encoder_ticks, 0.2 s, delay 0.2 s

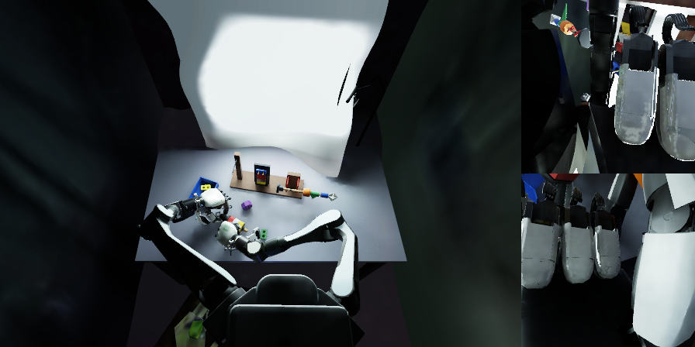R joints -31 -114 55 -99 -49 -3, 268 174 27, -14 7 -99, -50 -87 1, 13, tips 43 96 71, 45 56 76, 22 79 11, 36 77 -2, 48 76 -19. L joints 69 -60 86 31 -64 19, 366 248 26, -39 -51 -77, 76 -65 4, 24, tips 16 -98 82, 21 -47 81, 16 -73 18, 32 -72 8, 49 -71 -4. Camera -127 50 1248, 51 3 -86, 6 -100 0
1693,755,2677,924,1487,2012,13,43,96,71,45,56,76,22,79,11,36,77,-2,48,76,-19,2834,1361,3027,2396,1317,2265,24,16,-98,82,21,-47,81,16,-73,18,32,-72,8,49,-71,-4

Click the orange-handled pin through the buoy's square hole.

1694,802,2660,925,1578,1986,0,43,95,71,45,55,76,22,79,11,36,77,-2,48,77,-19,2826,1364,3024,2414,1328,2261,10,17,-98,82,21,-47,81,16,-73,18,32,-72,8,49,-71,-4
